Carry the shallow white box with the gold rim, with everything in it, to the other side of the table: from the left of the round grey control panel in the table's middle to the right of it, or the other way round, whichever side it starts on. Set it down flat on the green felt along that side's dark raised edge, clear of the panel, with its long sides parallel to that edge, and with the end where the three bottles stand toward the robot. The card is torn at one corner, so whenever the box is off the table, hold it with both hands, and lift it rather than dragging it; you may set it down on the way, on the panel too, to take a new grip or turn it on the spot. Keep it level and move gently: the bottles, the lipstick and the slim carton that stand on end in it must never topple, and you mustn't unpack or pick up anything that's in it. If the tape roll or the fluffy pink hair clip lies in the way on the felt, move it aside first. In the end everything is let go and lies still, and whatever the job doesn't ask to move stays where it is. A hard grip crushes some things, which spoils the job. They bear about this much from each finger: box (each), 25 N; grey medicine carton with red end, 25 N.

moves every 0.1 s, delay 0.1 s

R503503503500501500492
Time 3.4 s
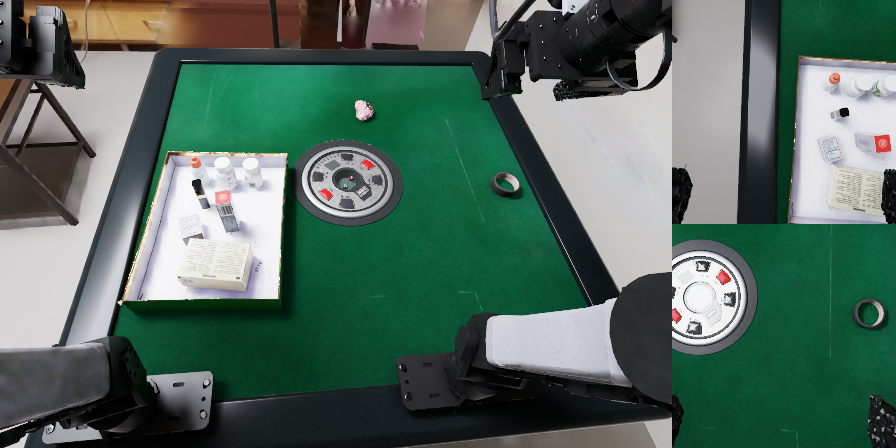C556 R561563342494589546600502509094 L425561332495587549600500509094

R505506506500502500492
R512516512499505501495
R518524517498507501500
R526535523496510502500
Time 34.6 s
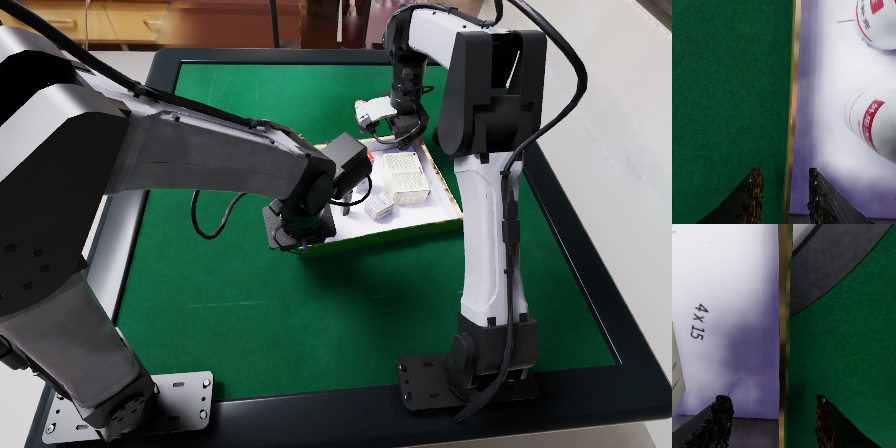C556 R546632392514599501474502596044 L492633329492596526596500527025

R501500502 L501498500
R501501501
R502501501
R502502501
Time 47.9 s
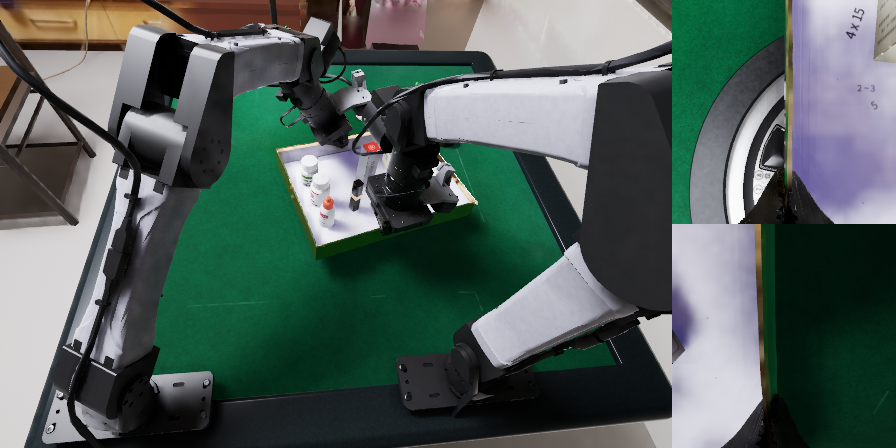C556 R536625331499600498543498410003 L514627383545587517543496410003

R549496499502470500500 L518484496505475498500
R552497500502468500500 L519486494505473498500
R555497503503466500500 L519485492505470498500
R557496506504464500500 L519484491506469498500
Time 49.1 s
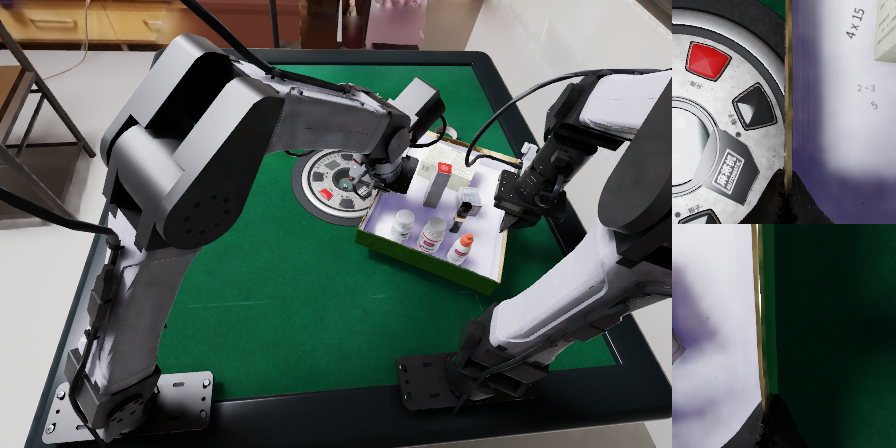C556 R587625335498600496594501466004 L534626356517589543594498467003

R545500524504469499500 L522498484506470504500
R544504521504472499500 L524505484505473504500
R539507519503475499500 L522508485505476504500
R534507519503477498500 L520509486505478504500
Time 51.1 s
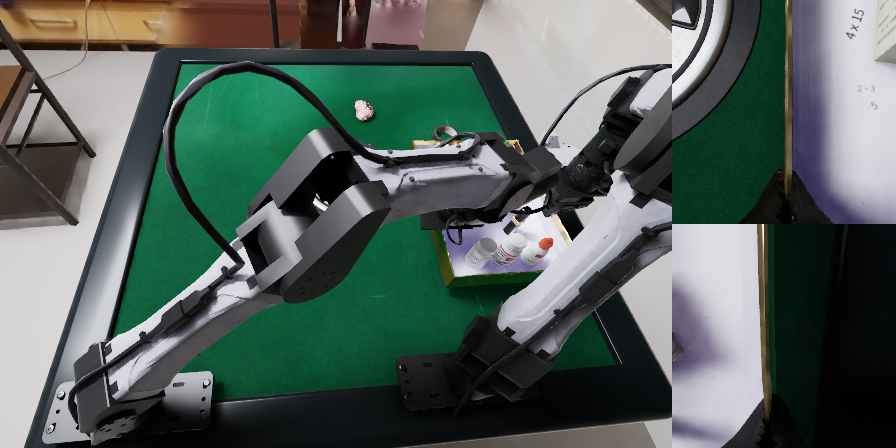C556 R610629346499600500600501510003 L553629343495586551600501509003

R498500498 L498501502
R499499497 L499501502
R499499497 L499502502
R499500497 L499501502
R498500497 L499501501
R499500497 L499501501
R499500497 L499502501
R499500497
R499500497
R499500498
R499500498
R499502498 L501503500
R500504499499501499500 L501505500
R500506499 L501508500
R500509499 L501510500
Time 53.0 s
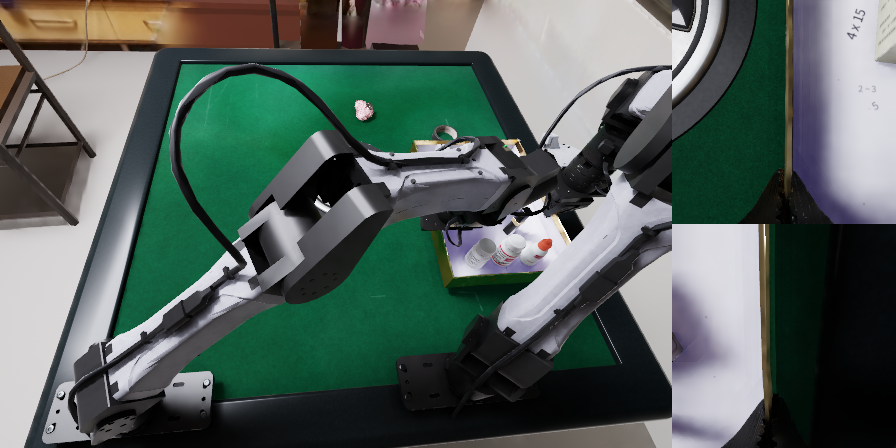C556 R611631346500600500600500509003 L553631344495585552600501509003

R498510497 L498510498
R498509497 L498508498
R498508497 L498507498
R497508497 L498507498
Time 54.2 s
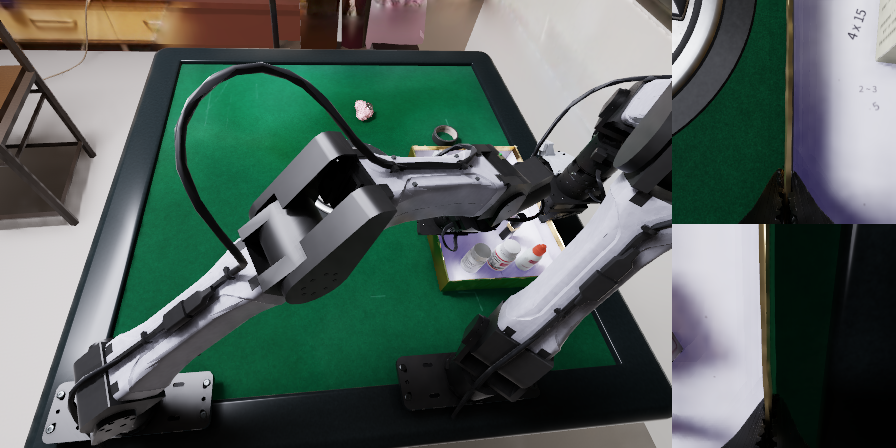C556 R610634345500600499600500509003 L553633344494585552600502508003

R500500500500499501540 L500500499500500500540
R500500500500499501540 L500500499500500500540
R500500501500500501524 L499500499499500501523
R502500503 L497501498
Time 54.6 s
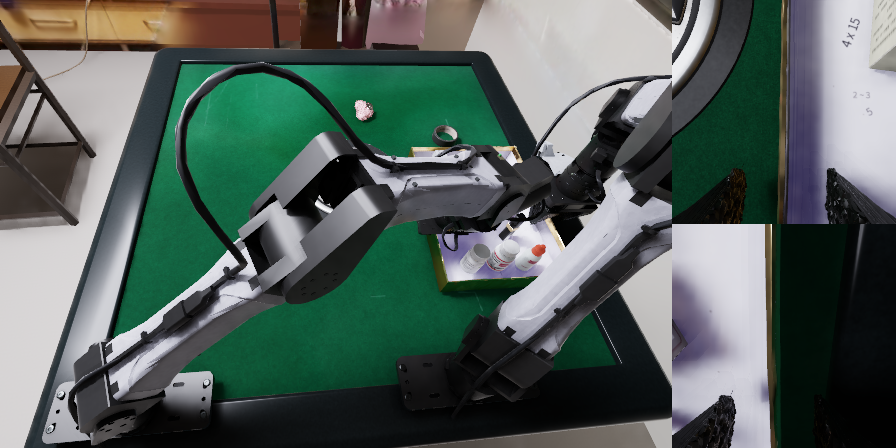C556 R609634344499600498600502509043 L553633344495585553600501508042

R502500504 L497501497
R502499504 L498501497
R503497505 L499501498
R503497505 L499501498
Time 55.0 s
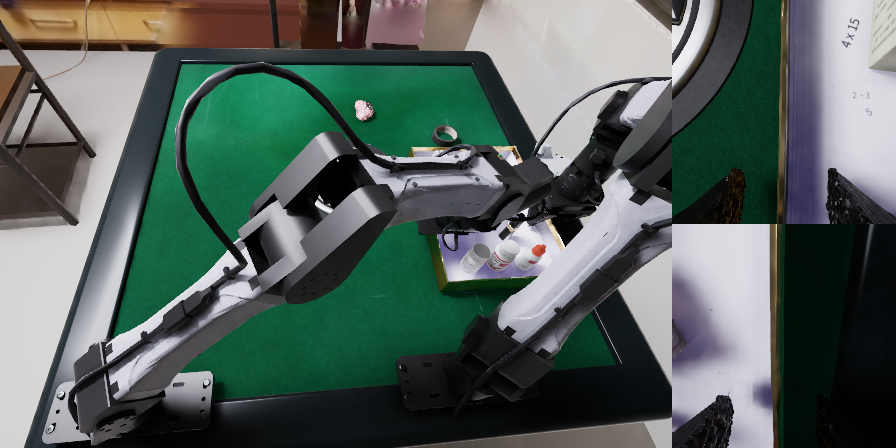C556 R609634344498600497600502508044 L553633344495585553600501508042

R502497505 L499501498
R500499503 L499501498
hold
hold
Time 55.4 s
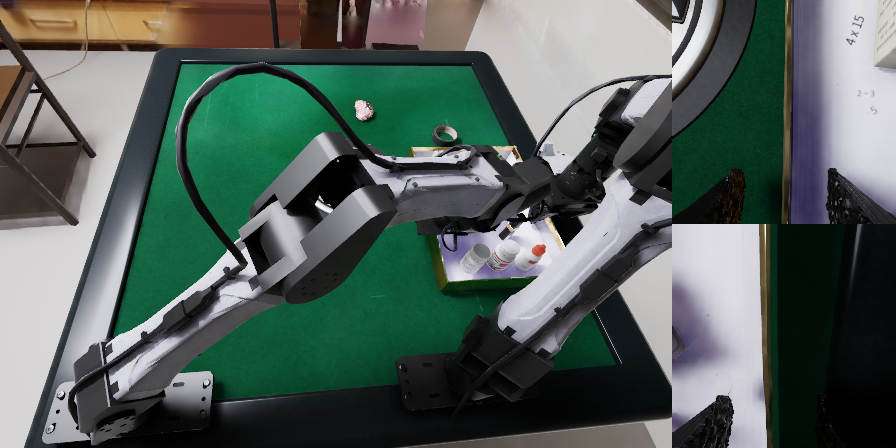C556 R610634345499600498600502509044 L552634344494585552600502508042

hold
L502499500
hold
hold
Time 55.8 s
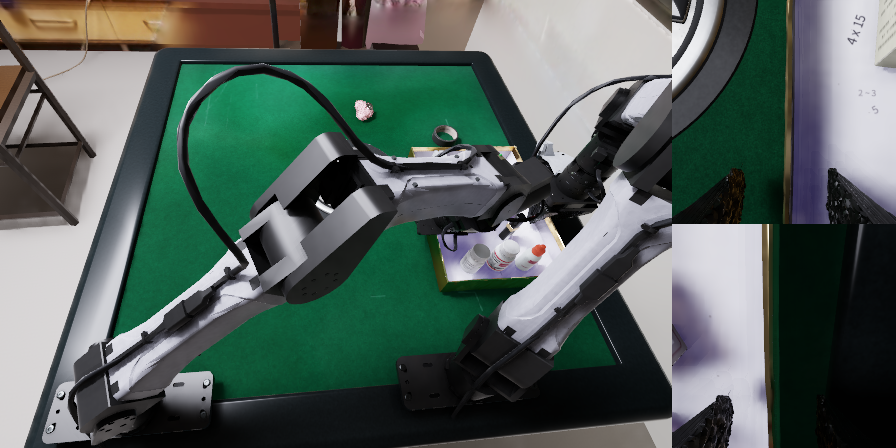C556 R610634345498600499600502509044 L553633344494585552600502508042

hold
hold
R500496499 L498497498
R498493497499500500500 L497494498499500501500
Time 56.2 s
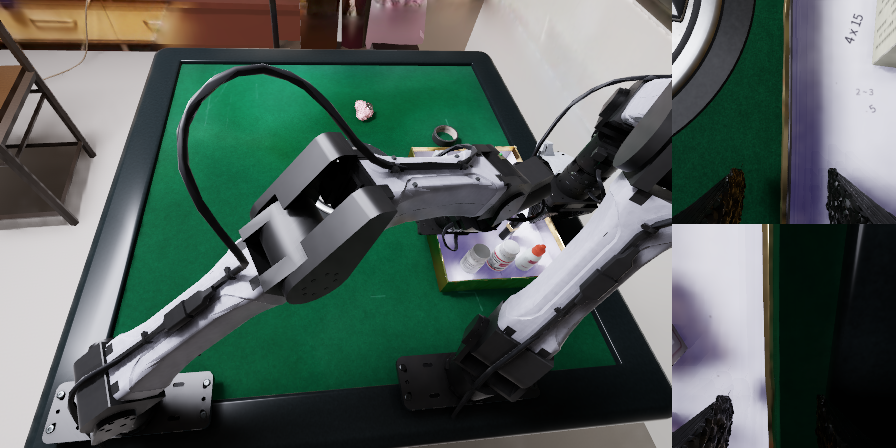C556 R610634345498600499600502509044 L553633344494585552600502508042

R497484496498500501500 L496485498
R496475494 L495477498499500502500
R497463494498500501500 L494465497
R496455492 L492458495
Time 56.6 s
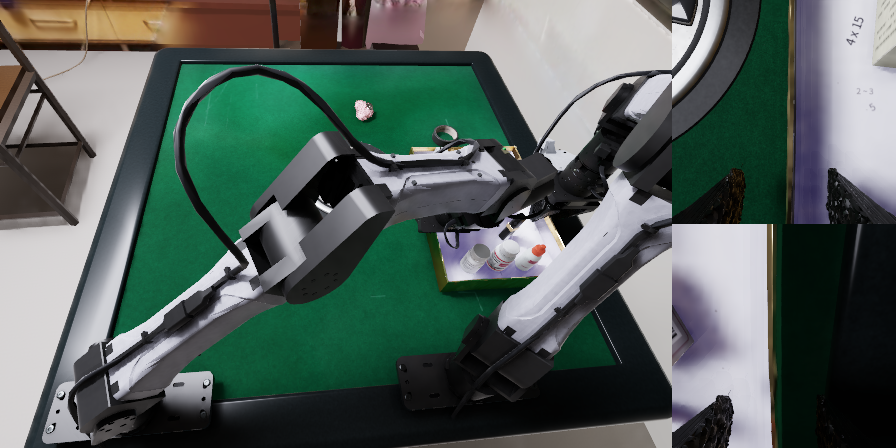C556 R609631345497600497600503508044 L552629344493586551600503508042

R496445493 L486451491
R496438493 L483442489501499499500
R497441495 L483435488502499497500
R496448494500499499500 L485429488504499494500
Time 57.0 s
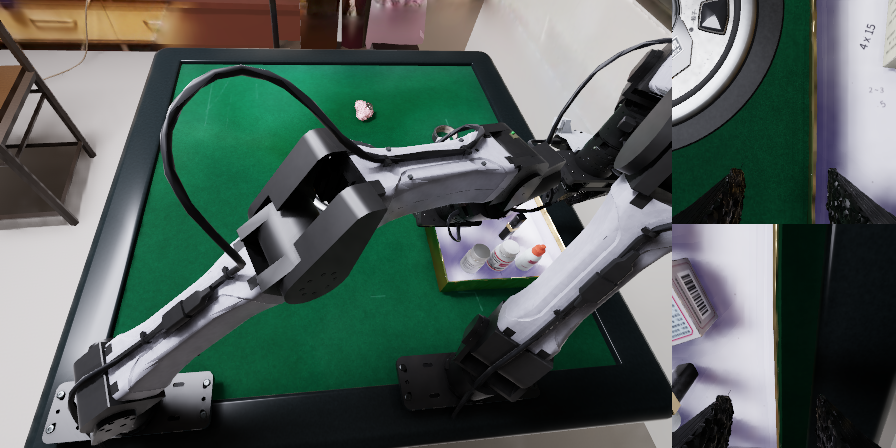C556 R611615347498600498600502509044 L548620341490586549599507509042

R496462493 L487438489504500493500
R496471493500499499500 L489453489503500495500
R497478493 L490471490502501498500
R497483494 L493483492
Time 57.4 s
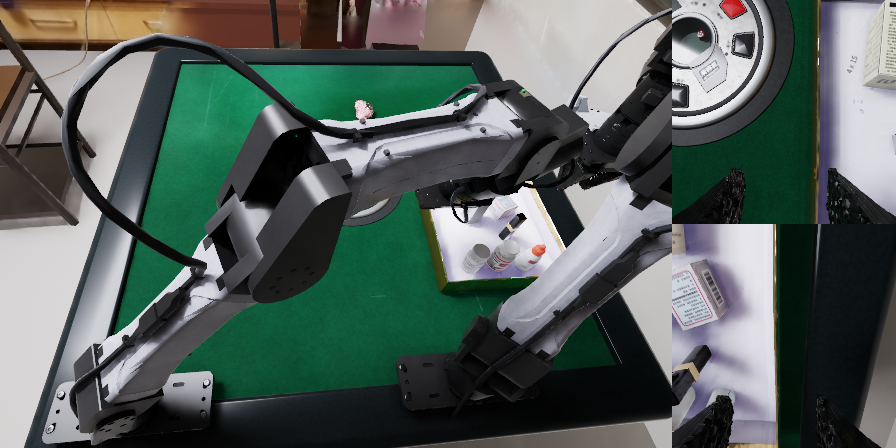C556 R610610347497600498600503509044 L546610340493586551600502510042

R498484494 L494486493
R498484495 L495483494
R499484496 L496482495
R499484496502499498500 L496482495
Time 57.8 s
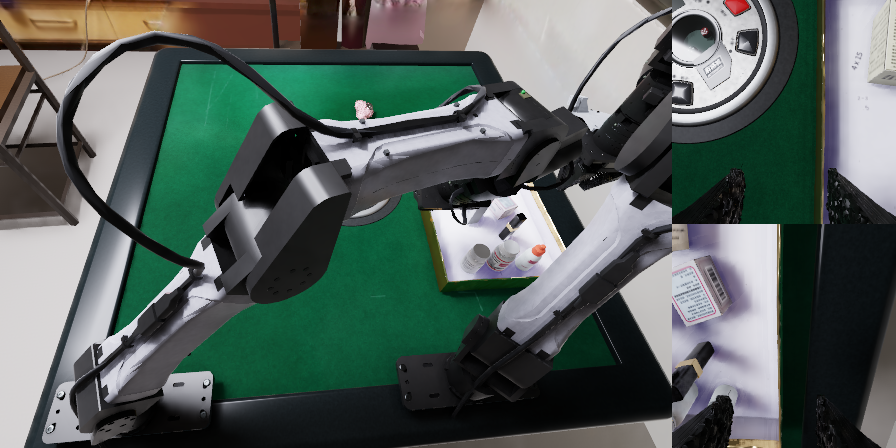C556 R610610346497600498600503509044 L545611339492586550600504509042

R499485497 L498481496502500497500
R500489498 L498483498502500497500
R500496499 L498489500
L499498501
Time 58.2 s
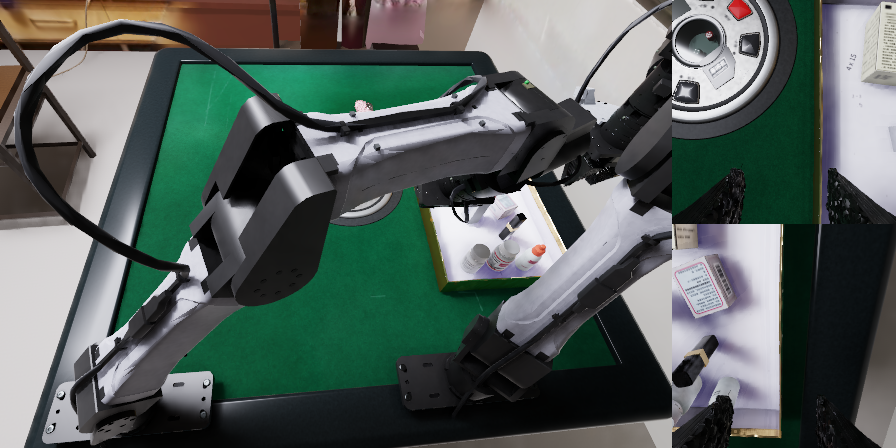C556 R610606346498600500600502510044 L545605338495585552600500509042

R501503499 L499504501
R501503499 L500505501
R501503499 L500505501
R501503499 L500504501
R501503499 L500504501
R501503499 L500504501
R501502499 L500504501
R501502499 L500504501
R501503499 L500504501
R500502500 L500504501
R500502500 L500504501
R500502500 L500504501
R500502500 L500504501
R500502500 L500504501
R500502500 L500504501
R500502500 L500504501
R500502500 L500503501
R500502500 L500503500
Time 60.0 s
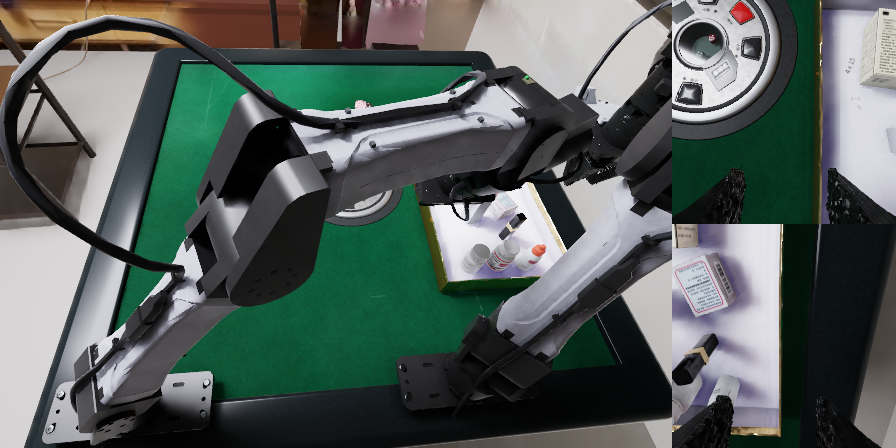C556 R610606346498600500600502510044 L545605338495585552600501509042

R500502500 L500502500
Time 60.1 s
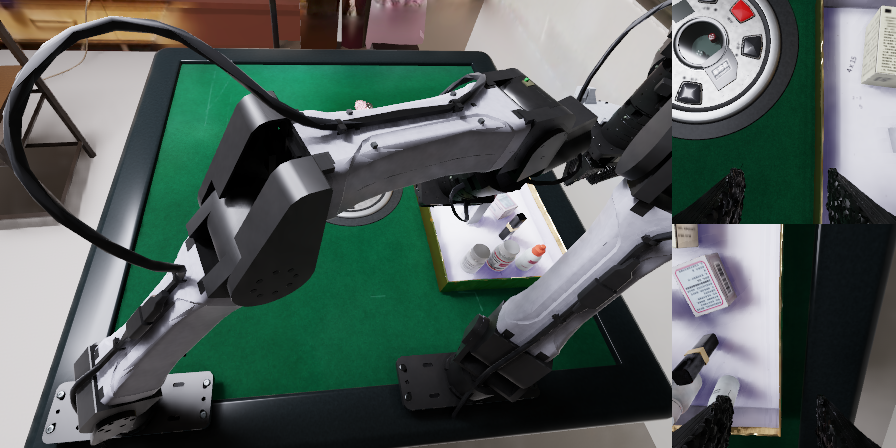C556 R610606346498600500600502510044 L545606338494585552600501509042

done
